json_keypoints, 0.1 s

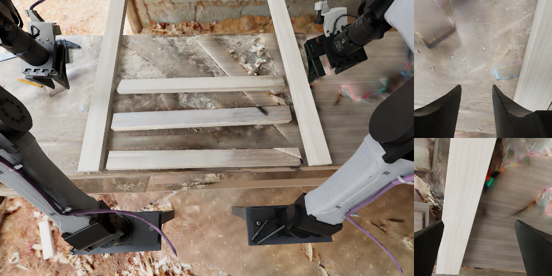R 409 -369 114, 28 -1 -96, 29 -95 10, 86. L 417 430 82, 20 9 -97, 0 -100 -9, 38. Camera 59 5 566, 33 -3 -94, -4 -100 2
{"right": {"points": [375.0, -367.5, 228.8, 393.7, -318.3, 108.6, 424.2, -419.4, 118.7]}, "left": {"points": [392.0, 419.0, 199.3, 416.5, 400.9, 79.7, 416.5, 458.7, 85.0]}}

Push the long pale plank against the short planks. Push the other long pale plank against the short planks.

{"right": {"points": [381.7, -403.9, 227.9, 404.7, -359.6, 106.4, 419.4, -464.6, 117.7]}, "left": {"points": [391.9, 419.1, 199.0, 416.4, 400.8, 79.3, 416.4, 459.1, 84.7]}}
